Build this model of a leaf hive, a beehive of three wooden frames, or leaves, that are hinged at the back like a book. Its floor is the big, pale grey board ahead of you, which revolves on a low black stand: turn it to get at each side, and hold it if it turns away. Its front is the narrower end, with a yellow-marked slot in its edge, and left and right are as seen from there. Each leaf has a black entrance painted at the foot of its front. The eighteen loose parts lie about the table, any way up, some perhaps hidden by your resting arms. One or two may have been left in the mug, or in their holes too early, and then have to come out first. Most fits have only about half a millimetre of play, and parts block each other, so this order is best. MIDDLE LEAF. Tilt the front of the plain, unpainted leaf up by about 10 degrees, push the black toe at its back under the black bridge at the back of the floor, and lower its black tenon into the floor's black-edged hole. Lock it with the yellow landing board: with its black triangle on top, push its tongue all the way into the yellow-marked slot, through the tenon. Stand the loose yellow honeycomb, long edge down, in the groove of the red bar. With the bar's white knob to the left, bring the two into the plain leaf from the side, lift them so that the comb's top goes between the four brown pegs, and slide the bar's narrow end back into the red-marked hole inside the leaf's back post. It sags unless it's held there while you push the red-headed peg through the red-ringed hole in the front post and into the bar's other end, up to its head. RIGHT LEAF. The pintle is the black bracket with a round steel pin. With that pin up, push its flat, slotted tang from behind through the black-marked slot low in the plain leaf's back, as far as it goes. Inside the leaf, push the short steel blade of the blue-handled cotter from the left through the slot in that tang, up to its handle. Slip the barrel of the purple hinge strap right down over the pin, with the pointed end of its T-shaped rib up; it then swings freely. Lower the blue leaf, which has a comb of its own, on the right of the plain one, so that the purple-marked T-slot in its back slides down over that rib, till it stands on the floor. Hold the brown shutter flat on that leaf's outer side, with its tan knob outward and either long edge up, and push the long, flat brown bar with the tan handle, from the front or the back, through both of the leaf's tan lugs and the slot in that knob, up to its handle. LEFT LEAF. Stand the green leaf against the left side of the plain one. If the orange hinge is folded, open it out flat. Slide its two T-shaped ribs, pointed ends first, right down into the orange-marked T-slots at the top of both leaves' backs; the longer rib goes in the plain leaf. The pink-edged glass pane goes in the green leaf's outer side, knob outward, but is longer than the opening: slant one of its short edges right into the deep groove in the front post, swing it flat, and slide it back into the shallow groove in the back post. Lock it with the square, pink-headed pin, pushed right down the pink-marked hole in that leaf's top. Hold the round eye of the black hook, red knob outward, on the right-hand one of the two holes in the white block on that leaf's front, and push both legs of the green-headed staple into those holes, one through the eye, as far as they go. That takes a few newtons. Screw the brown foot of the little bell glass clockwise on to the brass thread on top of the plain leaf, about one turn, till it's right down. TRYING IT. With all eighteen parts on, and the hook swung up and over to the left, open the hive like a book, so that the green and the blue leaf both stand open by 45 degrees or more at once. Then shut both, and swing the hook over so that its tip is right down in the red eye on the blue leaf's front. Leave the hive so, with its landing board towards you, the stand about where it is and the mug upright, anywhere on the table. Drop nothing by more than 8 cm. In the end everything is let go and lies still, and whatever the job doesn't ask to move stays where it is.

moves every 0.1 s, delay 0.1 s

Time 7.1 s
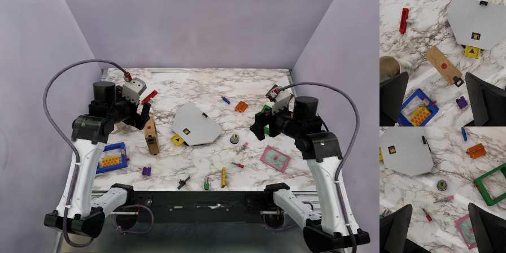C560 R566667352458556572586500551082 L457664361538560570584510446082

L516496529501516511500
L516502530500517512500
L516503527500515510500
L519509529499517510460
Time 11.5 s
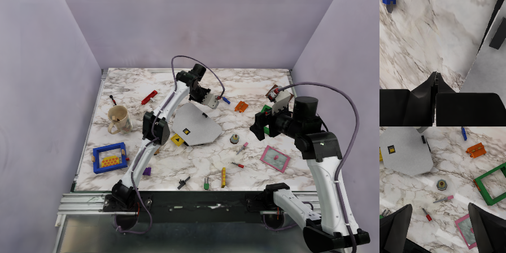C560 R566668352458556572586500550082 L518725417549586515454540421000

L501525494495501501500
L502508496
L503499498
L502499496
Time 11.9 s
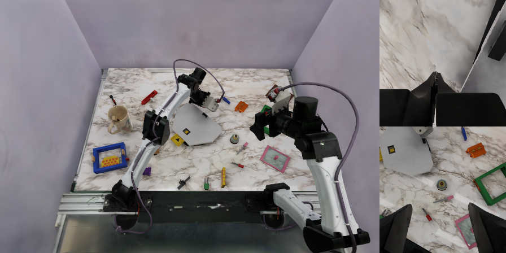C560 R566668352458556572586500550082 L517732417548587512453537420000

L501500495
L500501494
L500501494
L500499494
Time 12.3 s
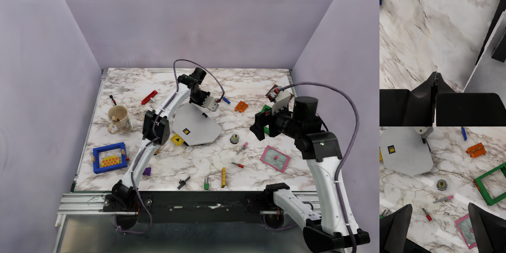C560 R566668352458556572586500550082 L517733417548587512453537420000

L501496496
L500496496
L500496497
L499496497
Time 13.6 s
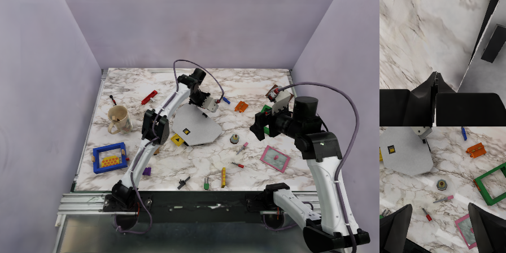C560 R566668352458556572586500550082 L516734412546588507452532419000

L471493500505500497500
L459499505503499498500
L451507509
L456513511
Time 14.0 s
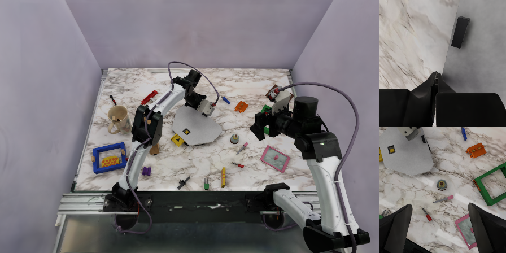C560 R566668352458556572586500550082 L510727410551585511451539422000

L454517505498497503500
L460517501498499503500
L464517497498499503500
L468517494497499503500
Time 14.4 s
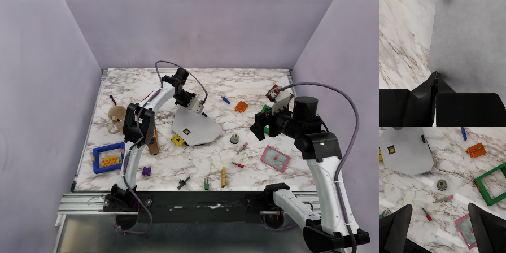C560 R566668352458556572586500550082 L499727411551585512452539422000

L469517493497498502500
L471517492497498503500
L474517492497498503500
L477517493497498503500
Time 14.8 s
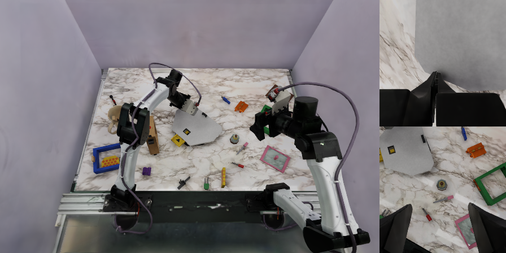C560 R566668352458556572586500550082 L493727408551585512452540422000

L480517494497498503500
L481517494496498503500
L481517494496498503500
L480517493496498503500
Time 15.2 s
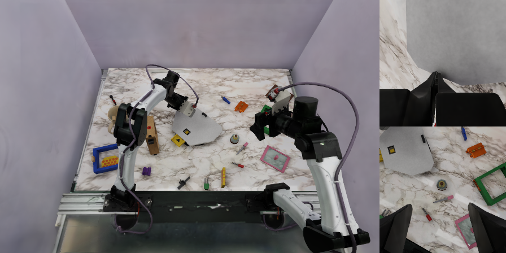C560 R566668352458556572586500550082 L491727407551585512451540423000

L481517493496497503500
L483517495496497503500
L487517497496497502500
L489516498496497502500
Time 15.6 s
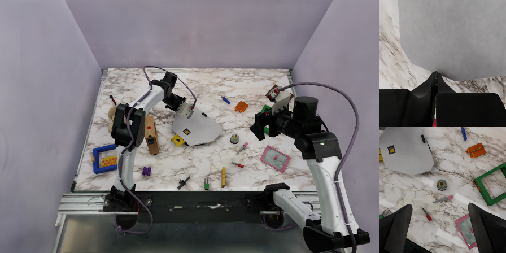C560 R566668352458556572586500550082 L489728406551585512451540422000

L489516498496497502500
L489516498496498502500
L490516497496498502500
L492515497496498502500
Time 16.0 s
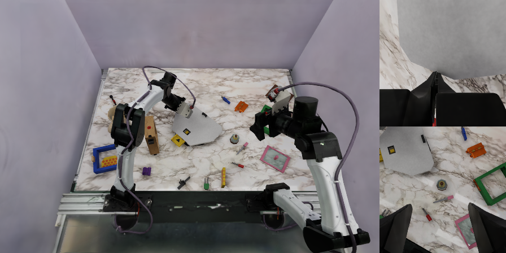C560 R566668352458556572586500550082 L488728406551585512452540422000

L496513496496499502500
L500510496497500502500
L501508498
L500507499
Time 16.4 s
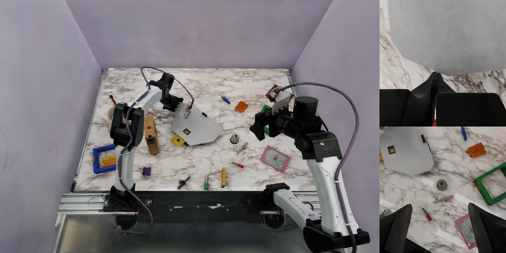C560 R566668352458556572586500550082 L486730406550586512452538421000

L500507499
L501504499
L503502499
L504499499
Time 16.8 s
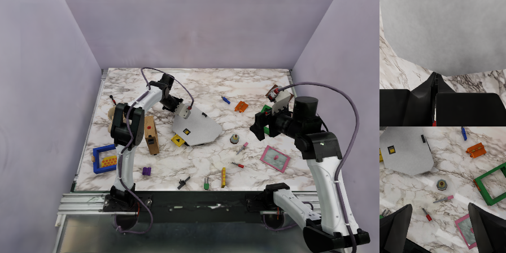C560 R566668352458556572586500550082 L485732406548587512452537420000

L504499499
L504498498
L504498498
L504498498
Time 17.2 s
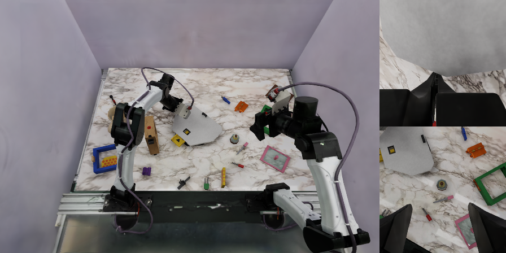C560 R566668352458556572586500550082 L485732406548587512452537420000

L504498498
L504498498
L504498498
L504498498
L504498498
L504498499
L501494506
L499489514500500500500
L499477514
L496467511
L502465512503499501500
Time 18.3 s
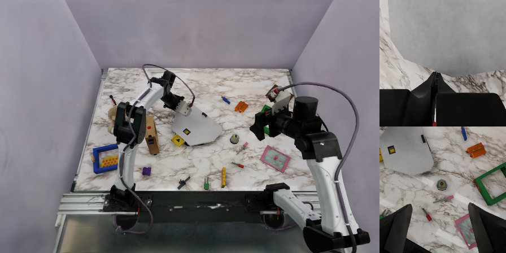C560 R566668352458556572586500550082 L487728407549587507452534419000

L510468515504498501500
L523476519505498501500
L531487519503497502500
L528494517502496502500
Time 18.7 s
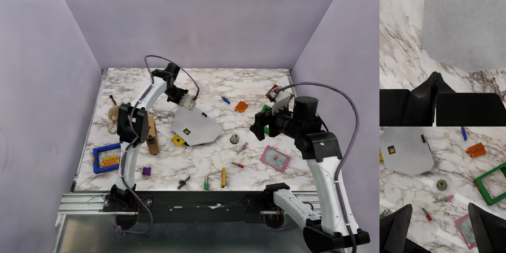C560 R566668352458556572586500550082 L496719410551586507451536420000

L527499519503495503500
L524502518503495503500
L518501520505494503500
L517505519505494504500
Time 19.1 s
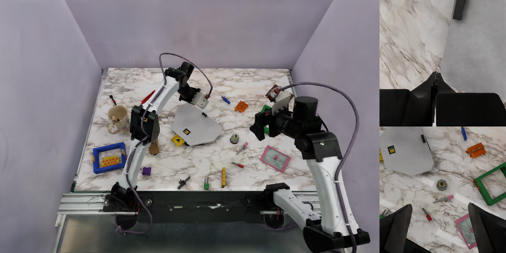C560 R566668352458556572586500550082 L510721412552585505451535420000

L513508516505494504500
L506504518506494504500
L500505516506494505500
L497502517507494505500
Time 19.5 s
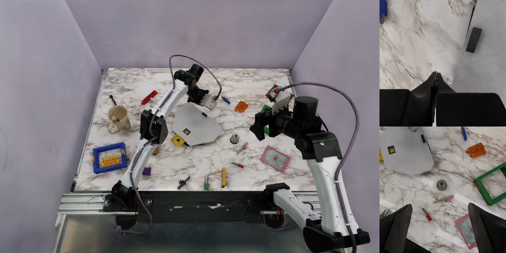C560 R566668352458556572586500550082 L518725410552585503452533419000

L494499520508495504500
L493498521509495504500
L491501523509495503500
L490504525509495503500
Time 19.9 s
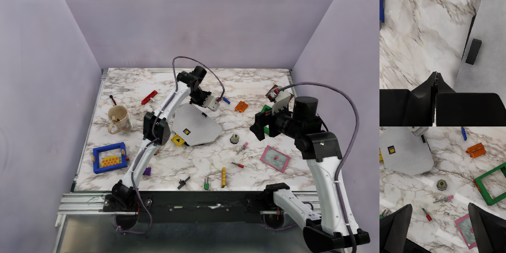C560 R566668352458556572586500550082 L519726409552586503452531418000

L489504526509496503500
L489507526510496503500
L489509525509496503500
L488509525509496503500
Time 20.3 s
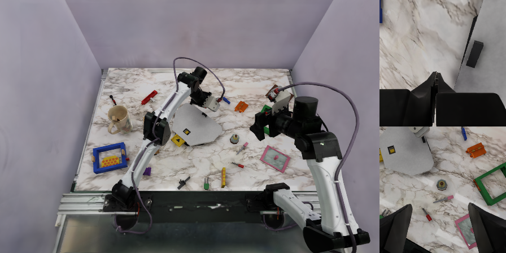C560 R566668352458556572586500550082 L519733409550587499452527417000

L490491529514496501500
L490488528514496501500
L488486525513496501500
L487483524511496502500
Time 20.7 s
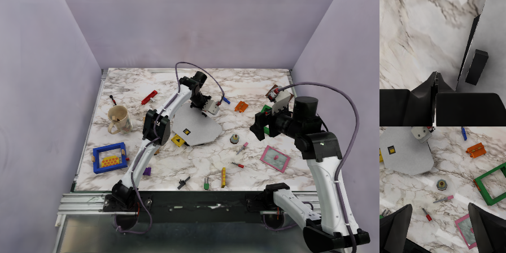C560 R566668352458556572586500550082 L520736410551586502452530418000

L486483522510496503500
L486482521510496503500
L486484523510496503500
L487485523511496502500
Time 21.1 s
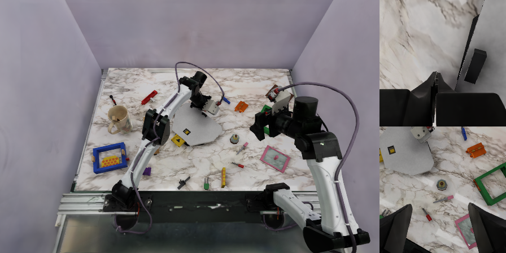C560 R566668352458556572586500550082 L520735410551586502452530418000

L488485522510496502500
L491485519509497501500
L494484515507498500500
L496484511506498499500
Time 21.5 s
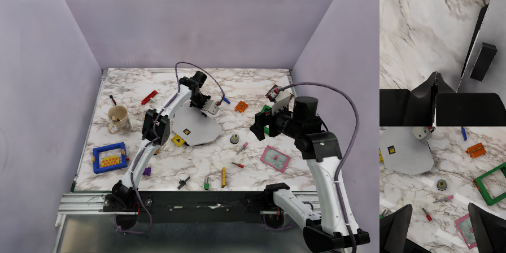C560 R566668352458556572586500550082 L518735413548588507452533418000

L498485508504499499500
L500488504503500498500
L501497500
L501504497
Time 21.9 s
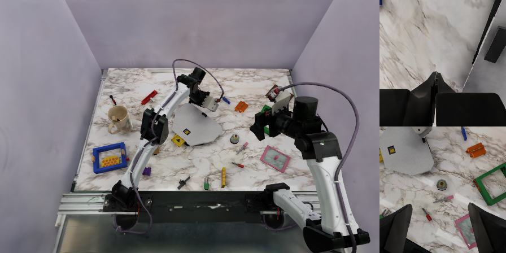C560 R566668352458556572586500550082 L517730416549586513454538420000

L501508496
L500509495497501501500
L500509496
L500509496
L500508496
L501508496
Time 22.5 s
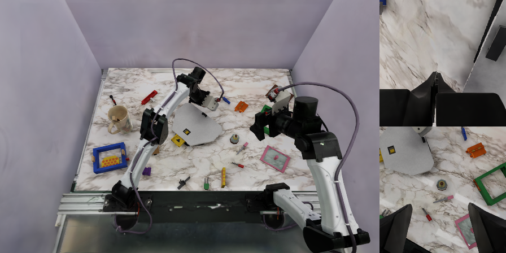C560 R566668352458556572586500550082 L517730416549586513454538420000

L501507497
L501507498
L502506499
L502506500
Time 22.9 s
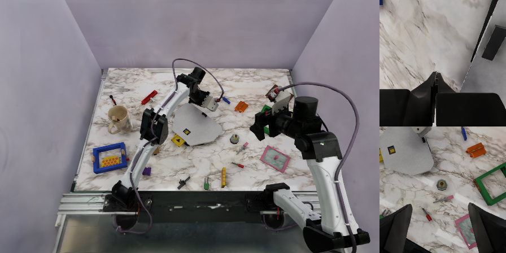C560 R566668352458556572586500550082 L517730415548587512454537419000

L502505500
L501504499
L497501493
L493500488
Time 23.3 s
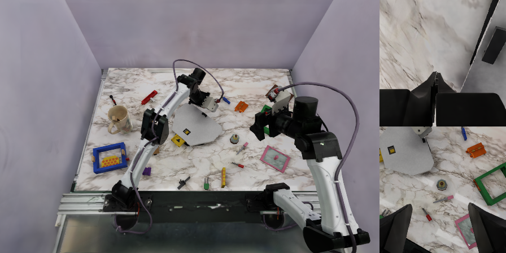C560 R566668352458556572586500550082 L517732415548587511453536419000

L479498487
L471482492503499497500
L458484494
L448489499
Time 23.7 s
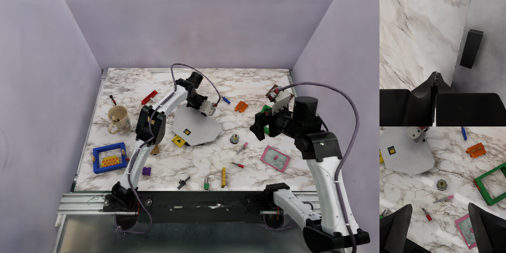C560 R566668352458556572586500550082 L513733412551586511452538421000

L444495497499497501500
L446498492499498503500
L457497488498498503500
L468495484498499503500
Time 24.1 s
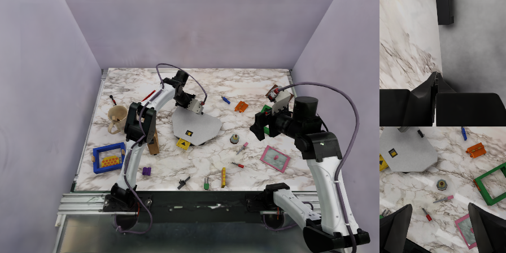C560 R566668352458556572586500550082 L498733413551585512454539420000

L475495482
L477496479498500502500
L478496479497499502500
L481497479496499502500
